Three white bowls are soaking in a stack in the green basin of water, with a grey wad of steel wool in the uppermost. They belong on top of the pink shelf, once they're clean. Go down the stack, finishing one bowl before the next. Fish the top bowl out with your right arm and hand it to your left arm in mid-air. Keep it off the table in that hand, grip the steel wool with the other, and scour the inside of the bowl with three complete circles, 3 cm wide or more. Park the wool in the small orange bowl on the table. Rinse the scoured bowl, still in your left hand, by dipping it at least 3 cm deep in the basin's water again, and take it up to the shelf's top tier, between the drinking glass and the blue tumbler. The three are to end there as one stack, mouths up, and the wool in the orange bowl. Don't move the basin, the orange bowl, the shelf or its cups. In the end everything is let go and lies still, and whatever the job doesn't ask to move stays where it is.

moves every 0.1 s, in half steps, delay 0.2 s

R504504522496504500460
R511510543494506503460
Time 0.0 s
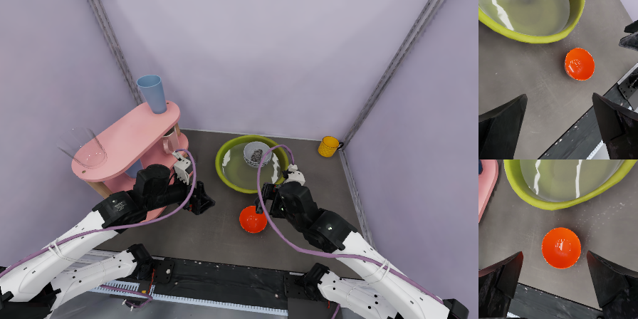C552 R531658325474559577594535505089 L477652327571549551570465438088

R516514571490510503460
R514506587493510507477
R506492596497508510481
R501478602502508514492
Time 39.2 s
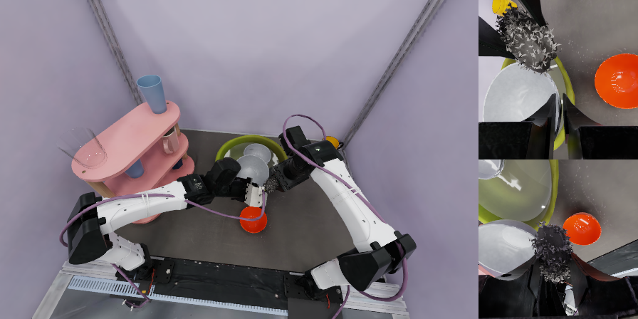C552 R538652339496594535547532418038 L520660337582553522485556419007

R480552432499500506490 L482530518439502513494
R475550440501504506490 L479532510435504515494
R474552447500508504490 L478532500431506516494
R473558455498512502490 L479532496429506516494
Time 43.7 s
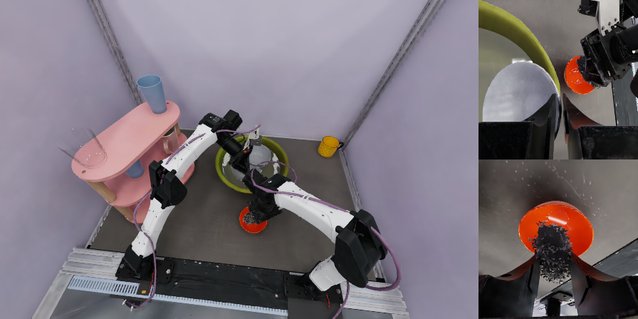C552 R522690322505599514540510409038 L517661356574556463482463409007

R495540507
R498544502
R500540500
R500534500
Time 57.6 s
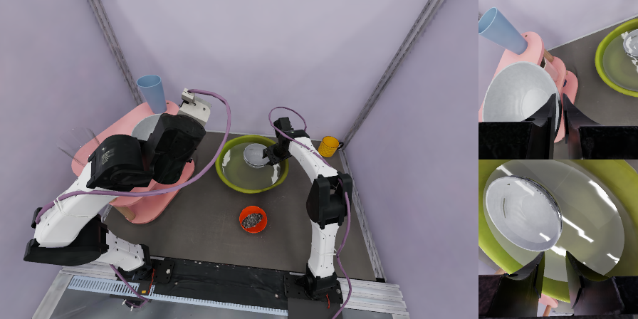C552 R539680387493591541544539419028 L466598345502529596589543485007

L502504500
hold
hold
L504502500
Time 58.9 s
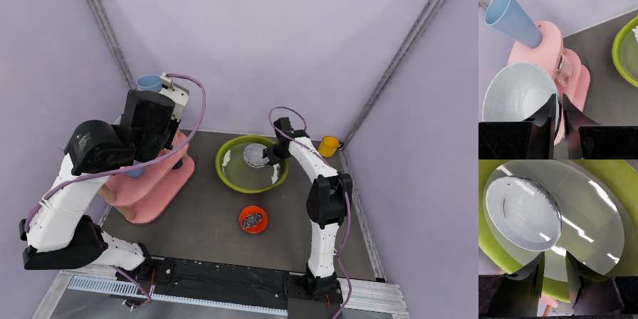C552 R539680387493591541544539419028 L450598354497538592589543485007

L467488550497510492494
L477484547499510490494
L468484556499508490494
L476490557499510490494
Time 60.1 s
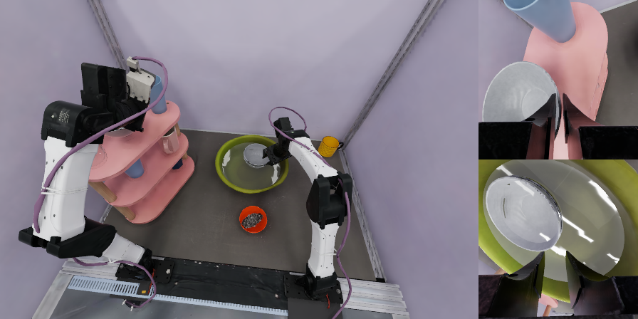C552 R539680387493591541544539419028 L428603368494551586591539483007

L512476519521506490494
L512480517519504490494
L512486521517504490494
L512486521515504490494
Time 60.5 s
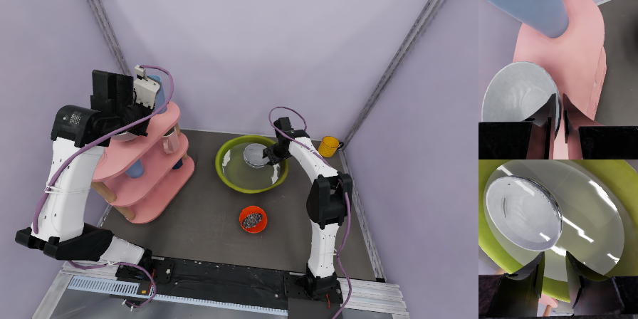C552 R539680387493591541544539419028 L429608369495553584590539481007

L513486523513504491494
L513486523511504491494
L513486523511504491494
L512486521511504491494
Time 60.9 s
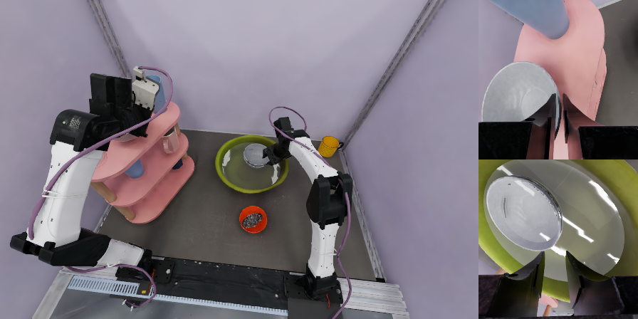C552 R539680387493591541544539419028 L429608369496551586590539481007

L512486521511504491494
L512486517509504491494
L511488513507502493494
L509488509508502495494
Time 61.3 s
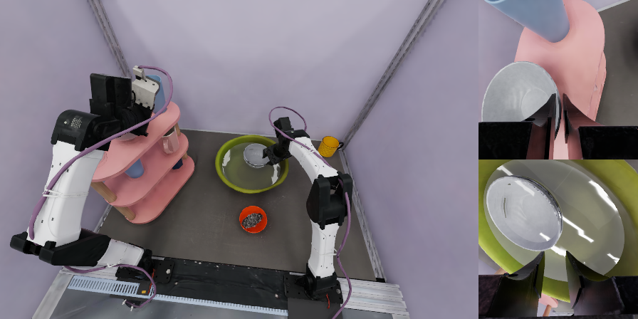C552 R539680387493591541544539419028 L429607370497550587591538481007

L505490508506500495494
L503492506
L500492502
L498494500
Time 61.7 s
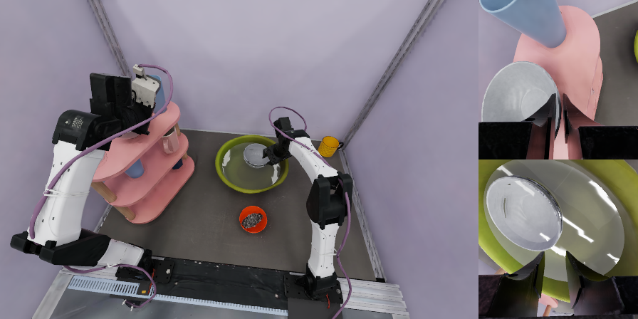C552 R539680387493591541544539419028 L431607371500549587591536480007

L498494498
L498496498
L498496498
L498496498
L498496498
L498496498
L498496498
L498496498
L498496498
L498496498502498502524
L498496498502498502524
L498496498500498502521
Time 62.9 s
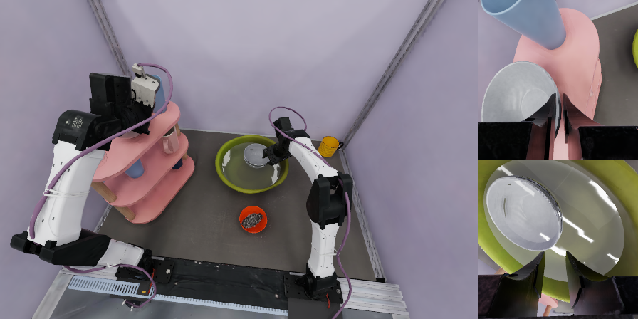C552 R539680387494591541544539419028 L431606371500548588592535481008

L499508494
L502518496492502501500
L502528496488502503500
L504528496488502503500
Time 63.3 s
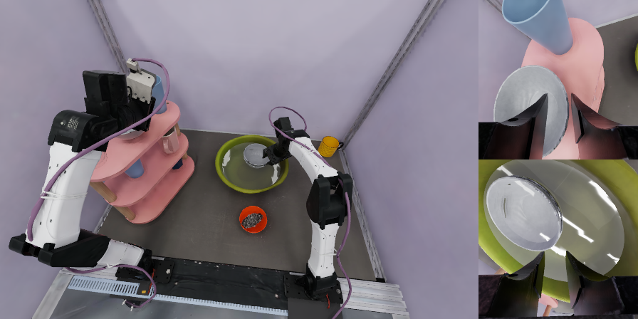C552 R539680387494591541544539419028 L430602372498543590592536485029

L505516493488504503500
L503504492490502501500
R503516506 L501484492492502501500
R503534510504502500500 L503468492
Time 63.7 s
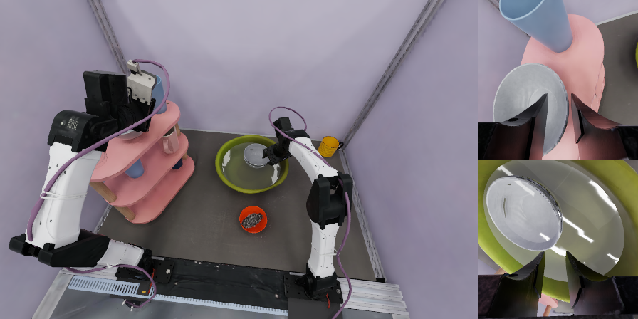C552 R539680387494591541544539419028 L430603371498545589592536484029

R506548515 L519472474496504500500
R505554526510502499500 L533482454498508502500
R502526534514500500500 L530502459494506503500
R500518536514500500500 L523504455496504500500
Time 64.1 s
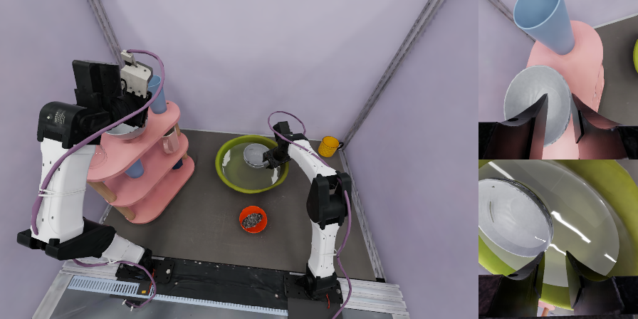C552 R540686385494592538545536418028 L431597369499544590591537483030

R498510532510500501500 L515504456500500500500
R499514528508500501500 L519502454
R498518522 L521504457502500498500
R498520520 L511504471
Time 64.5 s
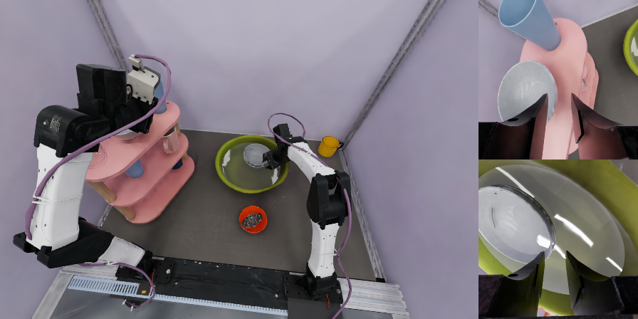C552 R540688387494591542544540420028 L436597363503545589589539477030

R498524518 L506510481500496498500
R498528516 L507512487
R498532516 L511512489
R498534516 L511508487500498498500
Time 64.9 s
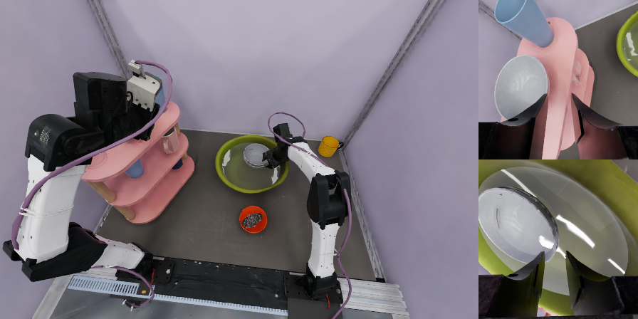C552 R540687388494590544544542420028 L439596357505543590589539476030

R498536516 L511506487
R498538516 L509506487
R498538516 L505506491
R498538514 L500508496
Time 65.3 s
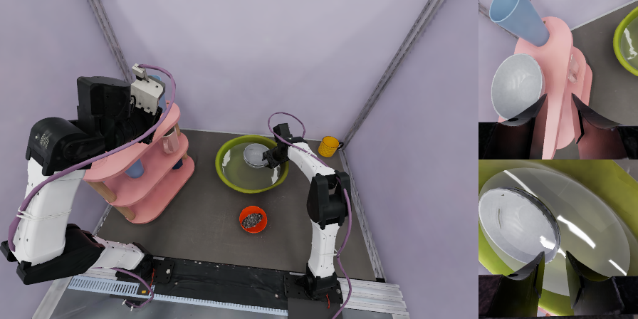C552 R540687389494589544544542421028 L441596355507542590588539475030

R499538512 L496510498
R499540512 L498510498
R499538512 L498510498
R499536510 L498510498
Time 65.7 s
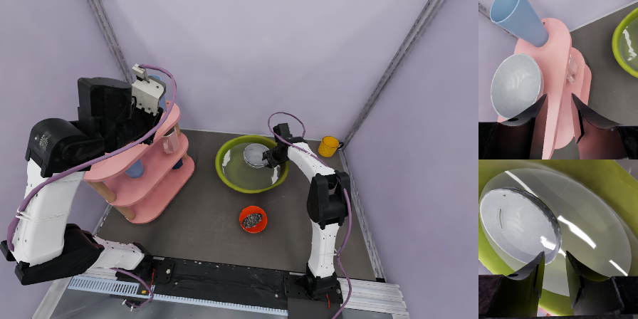C552 R540687389494589545544543421028 L442596354507542591589539476030

R499522506 L500510498
R500504504 L500508498
R500492504
R500492502
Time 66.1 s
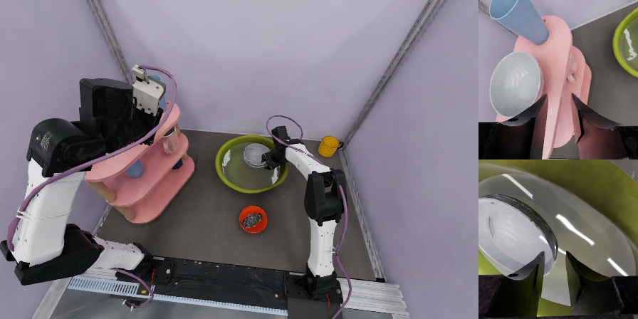C552 R540693390494590543544541420028 L441597354505542590589539477030

R500492500
R500494500
R500494500
R500494500
R500494500
R500494500
R500494500
R500492500
R500490500
R500490500500500500471
R500490500500500500471
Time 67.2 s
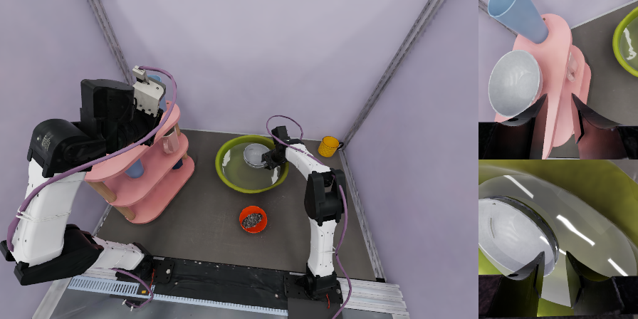C552 R540693391494590543544541420028 L441597354505543590589538477030

R500490500500500500483
R500490500502500500492
R498490500502500500492
R500490500502500500492
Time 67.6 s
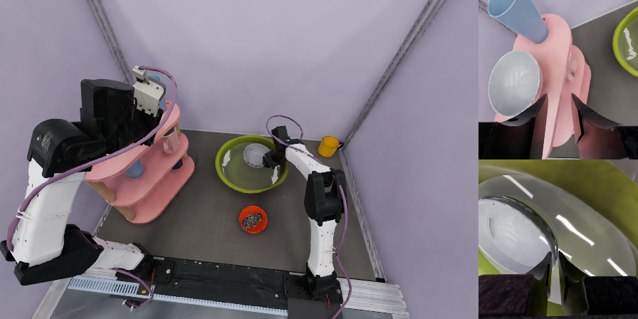C552 R540693390494590543544541420009 L441597354505543590589538477030

R500490500
R500490500
R500492500
R500492500
R500492500
R500492500
R500492500
R500492500
R500492500
R500492500
R498492502
R498492502
R496494504
R496494504
R496494504502500502514
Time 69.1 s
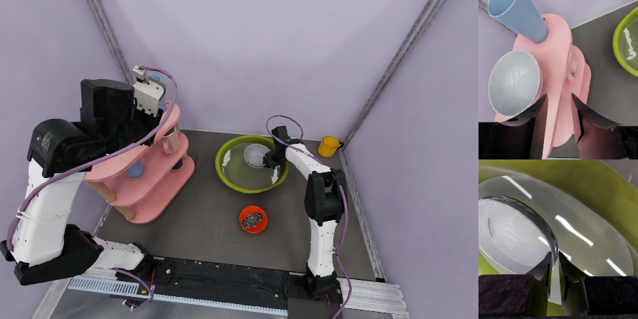C552 R540693390495590543544540420009 L441597354505543590589538477030

R496494504502500502508
R496494504502500502507
R496502502
R496516502
R498522500
